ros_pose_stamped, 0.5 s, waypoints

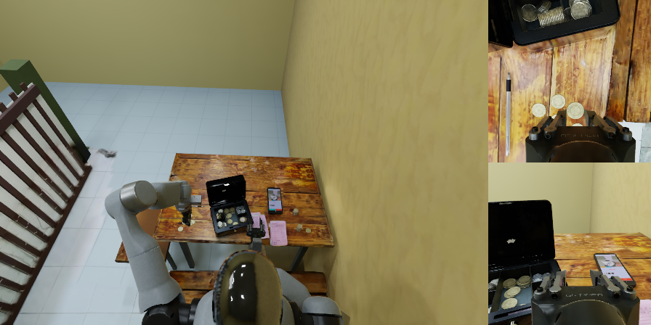R 501 -56 122, 95 -1 -30, -1 -100 0, 39. L 492 296 59, 1 0 -100, -100 -7 -1, 29. Camera -117 16 1252, 66 0 -75, 3 -100 3
right_pose: {position: {x: 0.5008, y: -0.0564, z: 0.1221}, orientation: {x: 0.805, y: -0.005, z: 0.593, w: 0.005}}
right_gripper: {position: 0.0394}
left_pose: {position: {x: 0.4922, y: 0.2956, z: 0.0589}, orientation: {x: -0.731, y: 0.682, z: -0.003, w: 0.002}}
left_gripper: {position: 0.0293}

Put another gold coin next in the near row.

right_pose: {position: {x: 0.5008, y: -0.0564, z: 0.1221}, orientation: {x: 0.805, y: -0.004, z: 0.593, w: 0.005}}
right_gripper: {position: 0.0396}
left_pose: {position: {x: 0.4865, y: 0.3075, z: 0.0299}, orientation: {x: -0.726, y: 0.688, z: -0.001, w: 0.000}}
left_gripper: {position: 0.0000}
